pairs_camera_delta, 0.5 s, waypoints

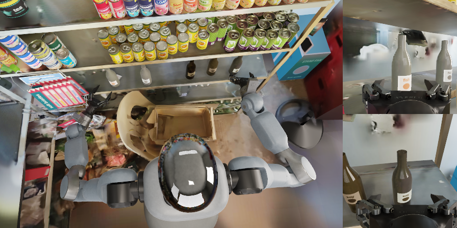R 393 -241 1261, 4 -65 76, 100 5 -1, 103. L -387 -148 1288, 48 -84 24, 87 45 -17, 87. Camera 951, -2 -31 -95

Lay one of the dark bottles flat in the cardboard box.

R: position x=-6 y=-16 z=+16 rotation rx=-2.5 ry=+1.3 rz=+1.6 | L: position x=+3 y=-13 z=+19 rotation rx=+2.4 ry=+1.0 rz=+0.5 grip=-1
